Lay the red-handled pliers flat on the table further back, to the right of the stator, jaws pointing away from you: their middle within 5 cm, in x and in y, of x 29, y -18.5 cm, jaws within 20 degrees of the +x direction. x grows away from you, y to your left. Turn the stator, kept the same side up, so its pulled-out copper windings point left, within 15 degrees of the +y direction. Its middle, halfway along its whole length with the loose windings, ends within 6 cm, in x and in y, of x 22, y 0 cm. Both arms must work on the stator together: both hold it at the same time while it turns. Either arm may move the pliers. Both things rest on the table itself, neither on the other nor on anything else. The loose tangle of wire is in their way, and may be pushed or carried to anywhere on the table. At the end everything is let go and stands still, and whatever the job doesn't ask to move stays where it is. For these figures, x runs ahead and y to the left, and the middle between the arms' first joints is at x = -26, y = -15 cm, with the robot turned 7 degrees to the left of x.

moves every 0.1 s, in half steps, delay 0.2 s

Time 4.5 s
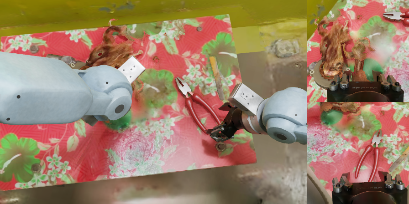C572 R536760322466591523555499583069e634645277 L476752333497596528571522433051e423613291

R481504529500526500500e477512527 L495560519493504495500e520530511
R474506534498532500500e468516533 L491566521e528536515
R474504544500534500500 L494562521
R474506546502536500500 L496550512
R475512541500538500500 L497536508
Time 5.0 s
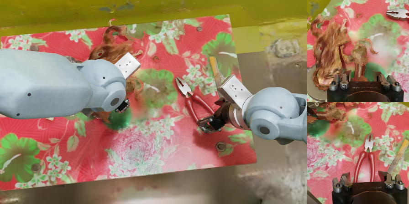C572 R531761329472591530573500568069e629649281 L475764337500597525570518431051e426618293

R479524529500522500500e461522528 L499524506
R484530524500508500500e469508527 L500520502
R499530520 L500516500
R497524516 L500512500
R500520512 L500508498
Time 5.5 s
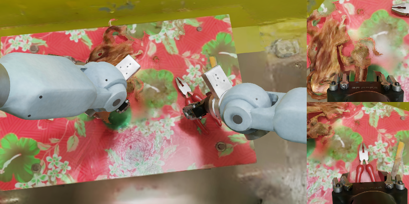C572 R526766336478591534584500555069e621655286 L475770339500597525571518432051e429623294

R499520506 L502506498
R500518502 L500506498
R500516500e490492514 L500506498
R502512502e491488517 L500504498
R501510506 L503504496
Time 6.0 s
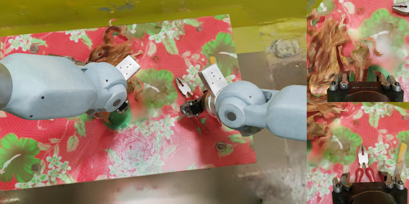C572 R526770338478591534584500554069e618656288 L475771339500597525571518432051e429624294

R499510506 L502504498
R499510504 L500504498
R502506500
R502504498
R503502496
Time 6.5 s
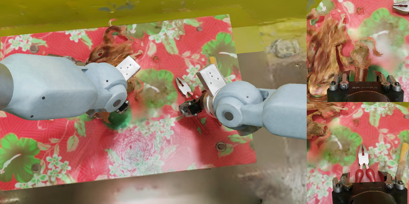C572 R525772339478591534584500555069e616656290 L475771339500597525571518431051e429625294

R502502498
R502502498
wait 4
R500500500500500500460 L500500500500500498460
R500500500500500500460 L500500500500500498460
R500500500500500500460 L498500500498500500460
R500500500500500500460 L500500498498500500477
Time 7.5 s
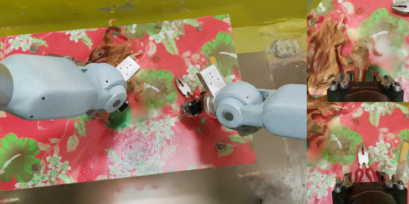C572 R525772339478591534584500555048e616656290 L475772339500597525571517431024e429625294

R500500500500500500460 L500500500500500500477
R500500500500500500460 L500500500500500500477
R500492500 L503494492
R500484500500504500490 L507490485
R499460504500506500490 L514476466500502500490
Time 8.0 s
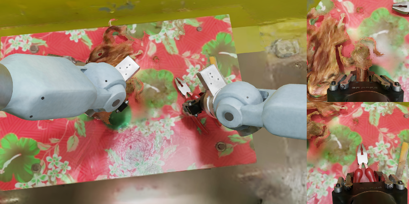C572 R525772339478591534584500555049e617655290 L475771338500597525571517431024e428624294

R494436509502508502490 L520464455500504500490
R490444527504514503490 L512468439500510498490
R486466534502520500490 L497476433500512498490
R483478540502522500490 L482482424498512500490
R487484530504514503490 L490488452500510500490
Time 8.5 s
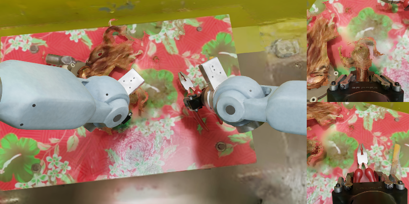C572 R526763341483592536589499545049e617654290 L477766326502597525567517428024e425619292

R489490541502518502490 L487492453500512500490e476488488
R490496551500528500490e462514522 L483492443500518500490
R483492554502524500490 L481494442498516500490
R484496558504528501490 L484500451498524500490
R487500565502532500490 L482504463500530500490
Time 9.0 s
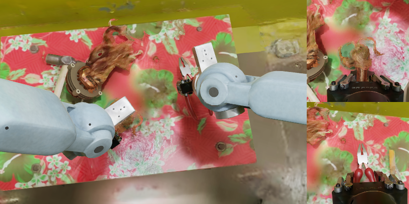C572 R522762350489592538596500527049e610657293 L473764312505597524557517420024e419616289

R486502548502524500490 L482504471500520502490
R495512534502518500490 L484508475500522500490
R498522524500514500490 L486510475500526500490
R497522518500512500490 L480512474498522502490
R498518514500508500490e483522493 L490512484500512500490e492508497
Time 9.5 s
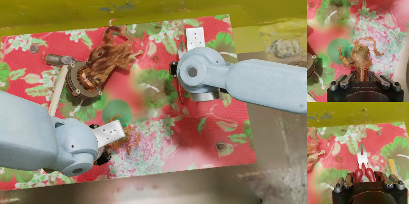C572 R520765360497591541600500508049e601662296 L469766305510597523536517408024e417614288

R499516506e489520490 L495514495e492516497
R500516502 L497518493500502500490
R498512502502502500490 L500514498
R495508503 L498512498
R496506501 L498510500
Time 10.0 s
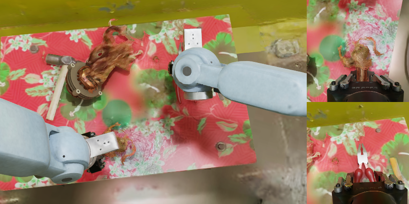C572 R521769362499591541600500504049e598665296 L468769302512597522531517406024e417615288

R497506504 L498510500
R500510502500502500490 L500512500500502500490
R498508502 L500510498
L498504500
hold
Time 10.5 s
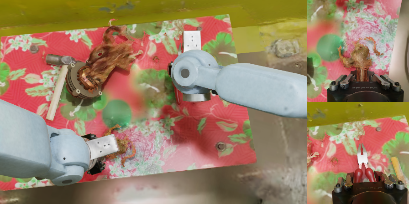C572 R521772362499591541600500503049e597666295 L468771302512597522530517406024e417617289

R496498501
R496498501
hold
hold
hold
R500494500500500500516 L500496500500504500540
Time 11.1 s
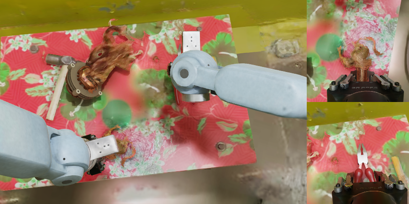C572 R520772362499591541600500503049e596666295 L468771301512597522530517406024e417617289

R500488498500502500516 L500490500502506500540
R501476496500502502514 L498474500504510499540
R503468494499504504505 L496464497504514499524
R499456496499506504500 L490454500504522499511
R491448492497506506500 L489448504507526497505
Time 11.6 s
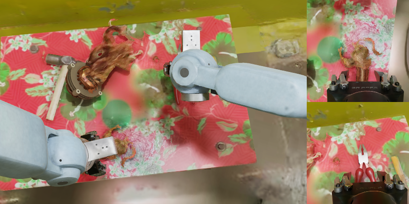C572 R520768361499591541600501501063e597666295 L468767301514596523523519405068e417613288

R479442494496508510500 L481450515509530497500e477444478
R476442498498512512500e507502495 L478456521509534497500e480450476
R464448498498514512500e494508497 L472464532511534496500
R459460493496514513500 L469470540511534496500
R452468494494512513500 L463474543511534498500
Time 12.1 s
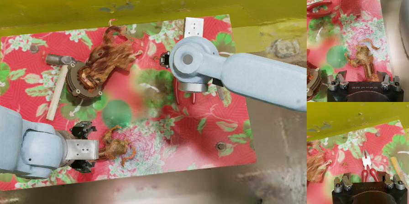C572 R514753360495592539599510490063e598665296 L464755306527593524491527404072e414600284

R454472497496512512500 L464474545511534498500
R453482500497512508500 L464476545511534498500
R451490500497510508500 L464478547512536498500
R449496504497508508500 L466480549512536498500e484494487
R453502504497508506500 L467480551511534498500e482500487
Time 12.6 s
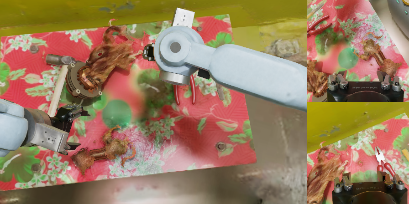C572 R502748360490593537596518480063e592666297 L458750314537591521464535413072e413594282

R451504504497508506500 L471482554511532496500
R451504502497508506500 L473482556513534496500
R451504504497508506500 L471488554513534496500
R451506502497508506500 L471492554512534498500
R451506504497510508500 L473496554511536498500
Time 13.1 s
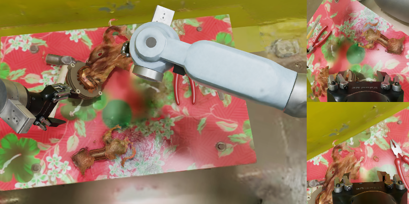C572 R489748360487593535594523473063e582669298 L451746325546587516440544433072e411596281

R451506504497510508500 L478494557511536496500e493540507
R451506502497508506500 L478496561513534496500e493546507
R456508499497506506500e462494508 L480498558511530496500
R472506499497504504500e478490511 L485500540507518497500
R483504505500504502500 L490500535507516497500
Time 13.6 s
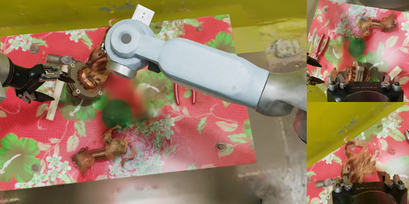C572 R475749361483592534589529466063e571670299 L446744337553585506423551460072e411604283

R479504503 L492500527507518497500
R476504498500504502500 L493500531506516499500
R484502499 L494498523504510499500e523514518
R489502502498502502500e490488509 L497498518504508499500e525510518
R489504502e492486511 L492502511502508500500
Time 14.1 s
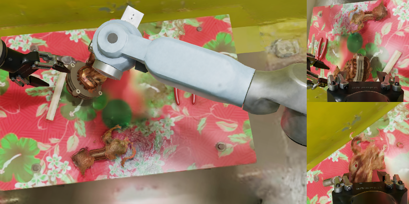C572 R470749361482592534588531463063e566669300 L444744344555583503420554474072e415611286

R491502505500502500500 L492502511502508500500
R490504498 L496502513502508498500
R494504499 L497502508502506500500
R496502499 L493506505502506502500
R494502501500502500500 L495502507502506500500
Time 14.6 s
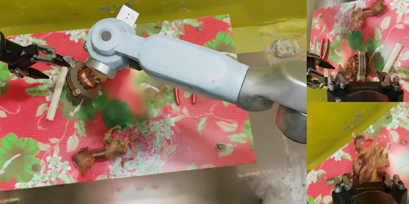C572 R467750362482592534587531461063e564668301 L442744346556583501419555480072e419613290

R496502499 L499500506
Re501490506
Re503490507
R506500503
R506502503
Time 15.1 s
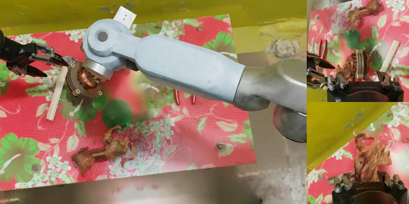C572 R466750361482592534586531460063e563668301 L442744347555583500418555483072e421614290

R504502501
hold
hold
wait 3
R500512502500500500535 L504504501
R497524504500500500535 L508506499
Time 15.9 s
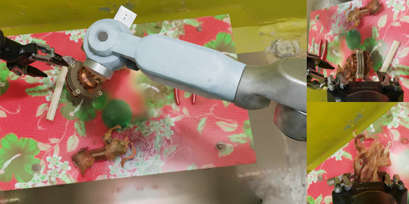C572 R466750362482592534586531461063e563667302 L442744347556583500418555483072e421614291

R496540501500500500526 L514514500
R494548497498500500508 L516520501
R496554497 L520528501
R496550501 L520528503
R498542500 L518524503
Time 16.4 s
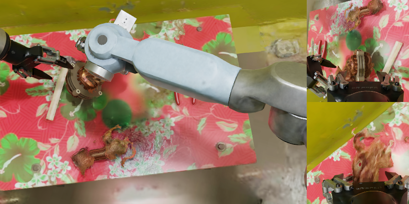C572 R465759363482592535586532460098e560669300 L446749347556583500418555482072e423617291

R498534500 L514520502
R496528499 L512518504
R496526497 L511514506
R499522496 L509512506
R499518496 L505510505
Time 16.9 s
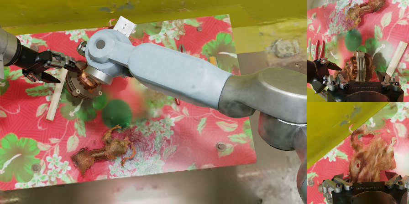C572 R465766364482592534586531460098e556671298 L449754347556583500418555482072e424621292

R497514495 L506508503
R497514495 L506506503
R496516497 L508508503
R497516495 L506508503
R497510495 L503504505
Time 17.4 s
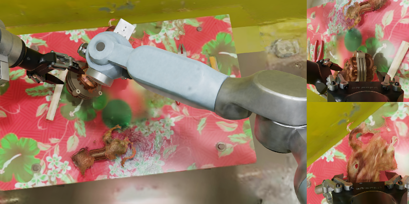C572 R465768365482592534586531460098e555672298 L450756347556583500418555482072e425622292

R497506493 L501500506
R497504495 L501498504
R497504495
R497504493
R497502493
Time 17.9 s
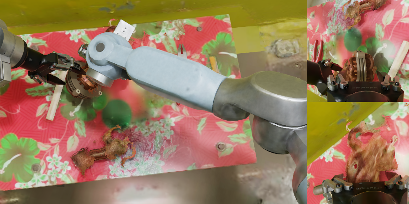C572 R465769365483592534586531460098e554672297 L451756347556583500418555482072e425623293

R497502495
hold
hold
hold
hold
hold
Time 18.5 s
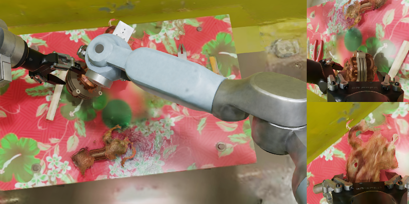C572 R464769364482592534586531460098e554672297 L451756347556583500418555483072e425623293

R502500500500500500460 L500500500500500500460
R500500500500500500460 L500500500500500500460
R500500500500500500460 L500500500500500500460
R506504499500500500460 L500500502500500498460
R506504499500500500460 L500500502500500498460
R504504499500500500460 L500500502500500500460
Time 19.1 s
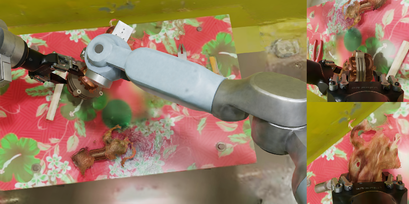C572 R463769364482592535586532461073e554672297 L451756347556583500418555483055e425623293

R502502498
R502502498
R502502498
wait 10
R502498500 L500494502
R502492500 L500490500
R502482498 L498480500
R500472500 L498470502
R499462504500498500490 L498460502502498498490
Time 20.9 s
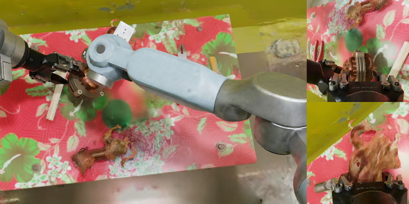C572 R464768363482592534586532460073e556672298 L452755346556583499418555482055e425620292

R499458504502496500490 L500456502502496498490
R502460502502490500490 L505458495502490500490
R502462498502486500490 L508460491502486500490
R503468494502482498490 L513468484502482498490
R504476490502478498490 L516476478500478498490
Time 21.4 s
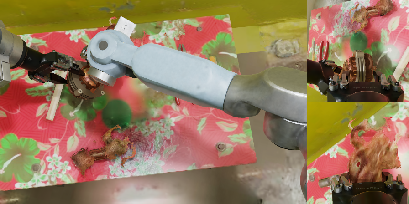C572 R465761362480592533588532465073e560670299 L453748344555583503419555477055e423612291

R504484487500472500490 L521484473500472500490
R504488488502468500490 L525488474502470500490
R506490487502464500490 L527490470502466498490
R505492483502462500490 L530492468500464498490
R507492485502462500490 L533492471500464500490
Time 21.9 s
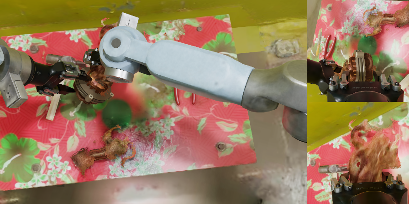C572 R466759357472592527594532488073e568667302 L459746337553583517428555458055e420601288

R508490487502462500490 L535490473502464500490
R508490487502462498490 L536490476502464498490e473486479
R510490486502462498490 L538492476502464498490e471496481
R510492487502462498490 L540492478502464498490
R512492488502462498490 L540492480500464500490
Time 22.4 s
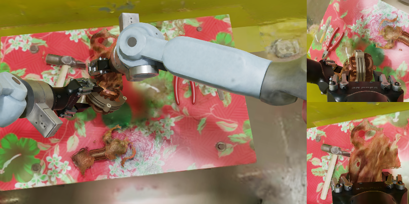C572 R468759352464592516593532520073e574663304 L468746330545583533445555436054e417597285

R512492488502462498490 L541494482500464498490
R512494488502462498490e504448527 L541494484502464498490
R512494488502462498490e497442530 L541496486502464498490
R516492490502462498490 L542494489502464498490e486546502
R514492490502462498490 L542494493502464498490e491550505
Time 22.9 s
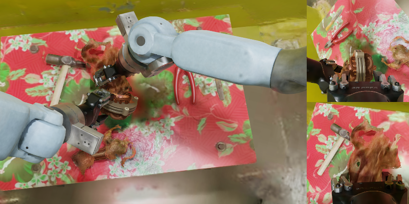C572 R471759346460592502579533552073e575652309 L478746325529584547472554421054e415603285

R514492488502462498490e468414533 L542494493502464498490
R513490492502462498490e461420528 L539494496502464500490
R515490494503460496490 L538494500504464499490
R513492492503462496490 L538496500504466499490e535550524
R514494490502462498490 L538496500502466500490e557534534
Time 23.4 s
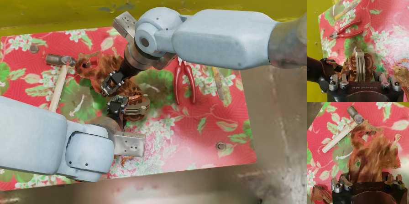C572 R473759341461592490559533573073e570640314 L486746324513584553498554416054e417614288

R513492494502462498490 L536496504502466500490
R511492498504462499490e454458509 L533494509504466501490
R511492496504462499490e450460506 L529496509504466501490e561526524
R514492498504462499490 L531494511504466501490e565520523
R510490500504462499490 L528494515504466501490
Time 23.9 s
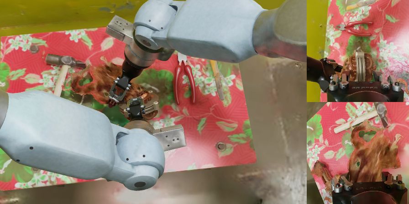C572 R476759335466591477531533589073e561633315 L494746323495584554526554420054e429625294

R511492498504462499490 L526494516504466501490
R510492500504464499490 L521496518504466501490e564504517
R510492500504464499490 L521496520502466500490e570494518
R504494503504466499490 L513496520504468501490
R501496506504468499490e479514494 L508500524504472501490
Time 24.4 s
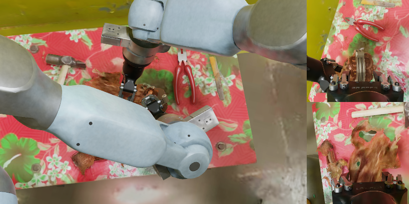C572 R479760331475591468502533594073e553632315 L500746325477584549550553432054e444630298

R501506504502476500490e493532493 L507510517504478501490e538512504
R498514502500480502490 L504518511502480502490e529528499
R495518503502486502490 L500522510502486502490
R493518507502492502490 L499522508504490503490
R493510505 L499516506504494501490
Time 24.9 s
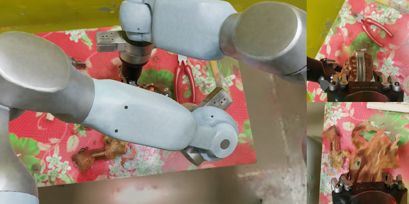C572 R481764330483592465481532593073e550638313 L502750328468584544562554443054e452634299

R491506505 L498512502
R493502507 L497508504
R493502507502498500490 L497508504
R493502505 L497508504
R493504503 L498510502
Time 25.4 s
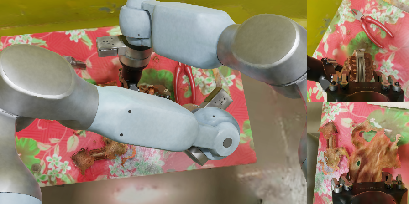C572 R481768330484592465479532592073e550645311 L502754329467583544564554446054e453640297

R493506503 L498512500
R495506503 L498508500
R496502501 L498504498
hold
hold
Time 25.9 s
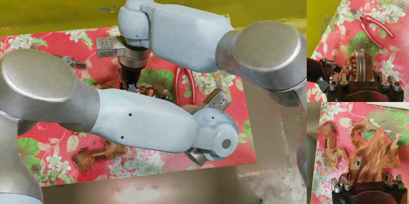C572 R480769331484592465479532592073e550648310 L502756329466583545564555446054e453642297

hold
R499496504500500500524 L501496496500500500519
R499494504500500500524 L503492494500500500519
R501484508500500500522 L508482489500502500517
R498472510500500500508 L512474488500504500506
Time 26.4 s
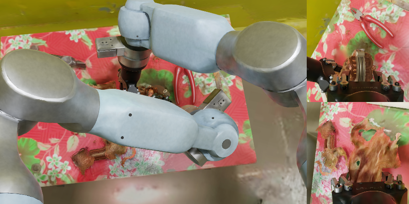C572 R481769331484592465479532593088e551648310 L501756329466583544564555446066e453642297

R497458516 L517464483
R497452518e519482509 L520456477500506500500
R501442520e525478510 L516450466500512500500
R503434521 L505448458500516500500
R510430526 L488452449500518498500e488432510
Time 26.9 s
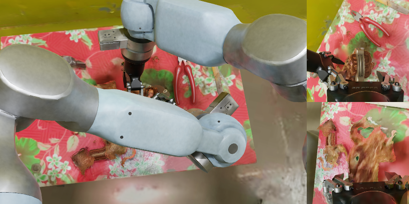C572 R484762334484592465480532593096e554644312 L504747324467583546561555443072e452637298

R516428527 L478454446500520498500e488420510
R513444520 L476466460500516502500
R504460513 L486480473500510502500
R497472504 L491488482500506500500e508464503
R495476505 L492490487500506500500e512462504
